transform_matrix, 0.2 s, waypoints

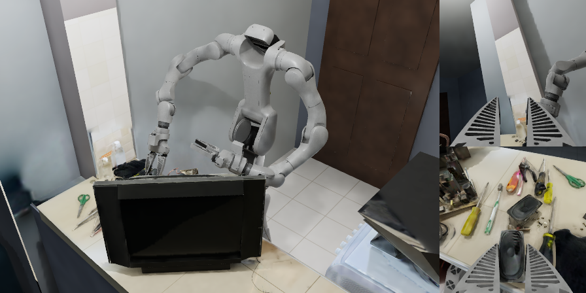R 492 -241 35, 53 20 -82, 34 -94 0, 53. L 413 -7 284, 34 -89 29, -87 -42 -26, 55. Camera 1511 1123 1347, -61 -55 -56, -67 74 0
right matrix: 0.773 0.342 0.535 0.492 0.279 -0.940 0.197 -0.241 0.570 -0.003 -0.822 0.035; gripper: 0.053
left matrix: -0.356 -0.869 0.344 0.413 0.164 -0.421 -0.892 -0.007 0.920 -0.261 0.293 0.284; gripper: 0.055

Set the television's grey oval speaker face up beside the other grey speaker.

right matrix: 0.772 0.343 0.535 0.490 0.280 -0.939 0.197 -0.240 0.570 -0.002 -0.821 0.033; gripper: 0.067
left matrix: -0.357 -0.868 0.346 0.412 0.163 -0.422 -0.892 -0.008 0.920 -0.262 0.292 0.284; gripper: 0.056
